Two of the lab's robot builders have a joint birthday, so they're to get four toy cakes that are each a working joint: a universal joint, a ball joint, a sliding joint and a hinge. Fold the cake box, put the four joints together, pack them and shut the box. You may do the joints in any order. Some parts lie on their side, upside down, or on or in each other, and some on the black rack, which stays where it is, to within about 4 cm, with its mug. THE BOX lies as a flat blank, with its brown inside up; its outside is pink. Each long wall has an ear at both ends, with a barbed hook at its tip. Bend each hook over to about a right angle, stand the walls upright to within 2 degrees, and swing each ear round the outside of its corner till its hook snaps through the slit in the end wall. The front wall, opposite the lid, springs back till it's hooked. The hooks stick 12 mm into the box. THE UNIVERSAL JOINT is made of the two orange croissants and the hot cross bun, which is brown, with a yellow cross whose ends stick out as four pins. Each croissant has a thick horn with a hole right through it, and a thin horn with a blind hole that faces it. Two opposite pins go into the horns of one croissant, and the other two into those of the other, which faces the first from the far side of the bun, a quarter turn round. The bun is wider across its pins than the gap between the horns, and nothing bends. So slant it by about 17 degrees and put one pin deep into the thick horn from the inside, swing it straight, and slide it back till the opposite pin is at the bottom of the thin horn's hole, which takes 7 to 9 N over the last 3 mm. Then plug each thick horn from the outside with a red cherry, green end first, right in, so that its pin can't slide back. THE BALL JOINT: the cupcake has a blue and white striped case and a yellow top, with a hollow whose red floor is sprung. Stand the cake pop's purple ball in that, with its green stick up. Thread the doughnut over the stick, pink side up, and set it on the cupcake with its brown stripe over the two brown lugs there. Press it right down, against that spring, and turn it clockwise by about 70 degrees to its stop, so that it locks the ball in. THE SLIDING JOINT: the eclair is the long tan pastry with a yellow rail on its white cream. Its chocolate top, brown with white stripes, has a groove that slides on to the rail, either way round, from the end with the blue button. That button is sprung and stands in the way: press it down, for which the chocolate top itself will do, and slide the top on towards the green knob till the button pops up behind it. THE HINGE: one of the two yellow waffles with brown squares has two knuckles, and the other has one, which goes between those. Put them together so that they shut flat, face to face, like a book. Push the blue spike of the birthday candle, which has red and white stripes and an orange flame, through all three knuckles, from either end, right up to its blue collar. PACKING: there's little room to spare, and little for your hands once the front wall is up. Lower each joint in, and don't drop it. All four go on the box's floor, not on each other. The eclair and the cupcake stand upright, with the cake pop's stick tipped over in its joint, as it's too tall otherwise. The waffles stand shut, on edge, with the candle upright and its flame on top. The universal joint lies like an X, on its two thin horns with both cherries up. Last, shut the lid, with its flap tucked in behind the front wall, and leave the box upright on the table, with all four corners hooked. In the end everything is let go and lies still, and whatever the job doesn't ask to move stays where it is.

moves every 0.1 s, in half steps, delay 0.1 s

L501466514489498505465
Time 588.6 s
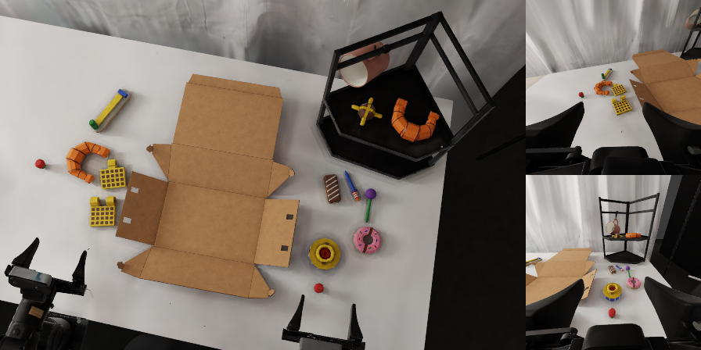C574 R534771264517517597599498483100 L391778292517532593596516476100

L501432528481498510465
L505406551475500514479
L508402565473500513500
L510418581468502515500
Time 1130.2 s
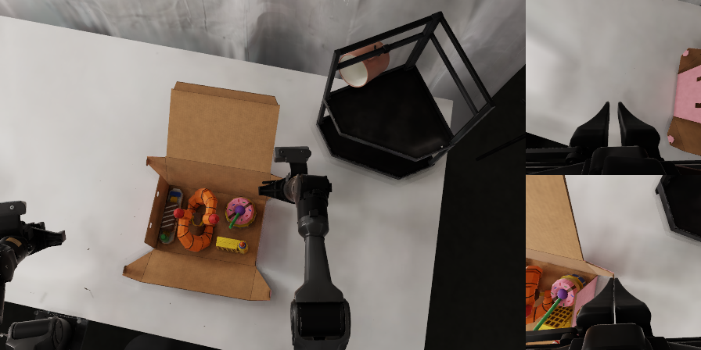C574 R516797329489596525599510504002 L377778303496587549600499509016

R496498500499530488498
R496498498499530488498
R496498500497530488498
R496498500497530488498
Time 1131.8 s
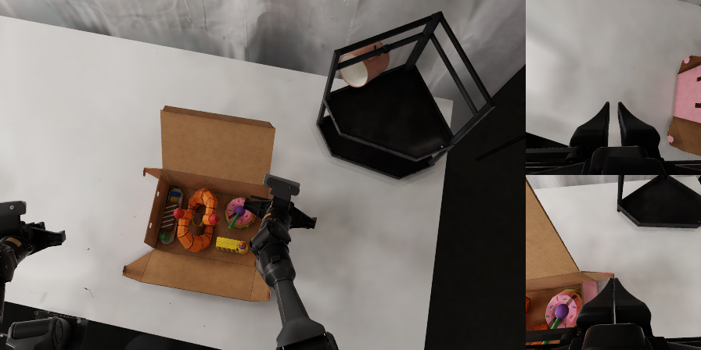C574 R513797321518581556596499472003 L377778303496587549600499509016

R499504488522500496498
R499502494514500497498
R500500498508500499498
hold
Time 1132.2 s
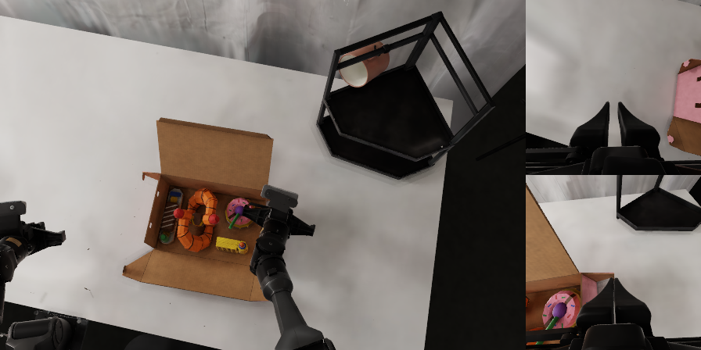C574 R513797320519575563596500471003 L377778303496587549600499509016

hold
hold
hold
L520494522500514500540
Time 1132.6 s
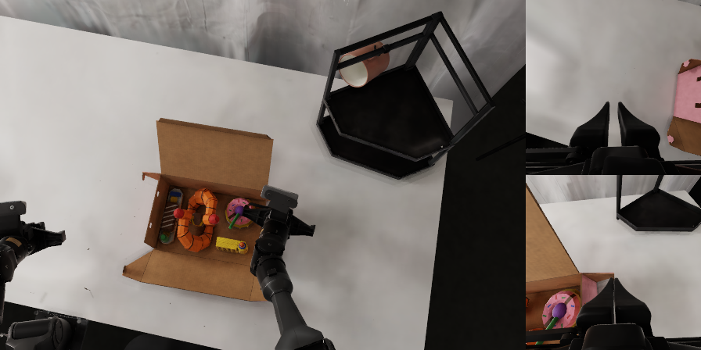C574 R513797320519575564596500471003 L377778303496587549600499509016

L540488544500528500540
L540488546500528500533
L547492551500530500513
L553494555500532500500
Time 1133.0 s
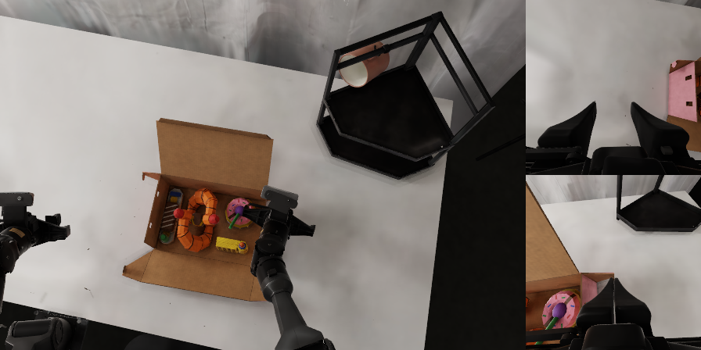C574 R513797320519574564596500471003 L383776309503587550600499495063

L547494551500528500500
L553496551500530502500
L561498552500532502500
L558500548500530500500
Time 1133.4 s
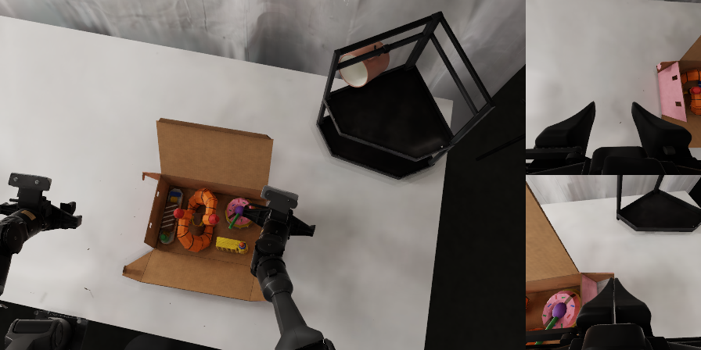C574 R513797320519574564596500471003 L391775317511587547598500478063

L562502548500530500500
L570504549502532500500
L566506545502530500500
L570508541502530500500
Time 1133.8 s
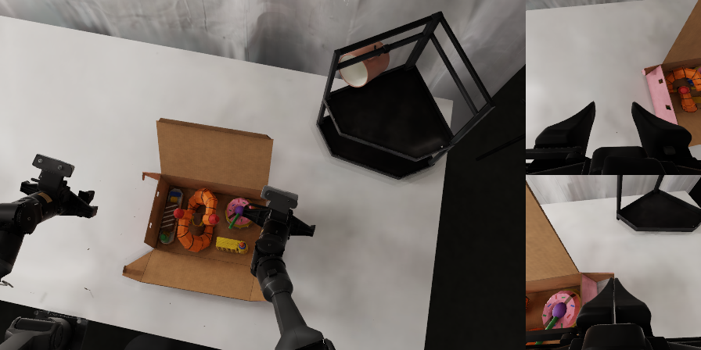C574 R513797320519574564596500471003 L401775324519587545592499462063

L576510542500530500500
L575512539500530500500
L577514536502530498500
L581516532502530498500
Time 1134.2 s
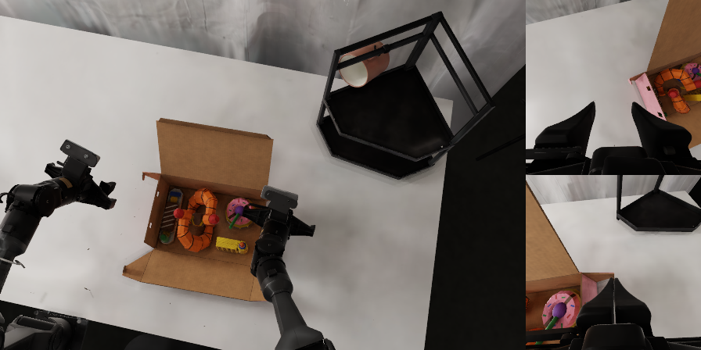C574 R513797320519574564596500471003 L413776330526587541585499447063

L581518530502530500500
L584520528502530500500
L580522524502528500500
L574520519502526498500
